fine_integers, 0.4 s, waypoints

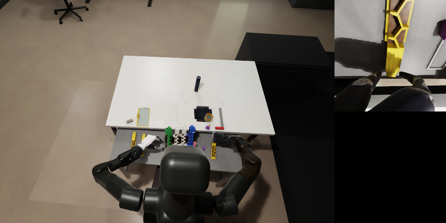R 500 -301 -38, 39 1 -92, 1 100 1, 31, tips -10 85 173, -11 134 187, -17 88 124, -37 96 123, -56 103 119. L 412 124 34, 6 -71 -70, 94 -19 27, 32, tips -10 93 166, -12 151 169, 6 108 114, 22 106 114, 43 109 112. Camera -90 49 1281, 53 3 -85, 6 -100 1
49967,-30116,-3770,111,27359,154,3116,-988,8463,17324,-1056,13432,18652,-1684,8844,12435,-3673,9636,12332,-5608,10289,11944,41219,12364,3429,19464,14211,-5289,3198,-1042,9344,16560,-1198,15095,16895,614,10847,11382,2244,10630,11374,4280,10865,11247

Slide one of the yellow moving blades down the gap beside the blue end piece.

50418,-30003,-3383,-23,27258,99,3695,-989,8483,17318,-1056,13410,18648,-1684,8844,12435,-3672,9637,12327,-5608,10289,11944,41946,13511,2678,20590,14129,-4189,3786,-1041,9389,16551,-1196,15054,16890,614,10847,11382,2244,10630,11374,4280,10865,11247
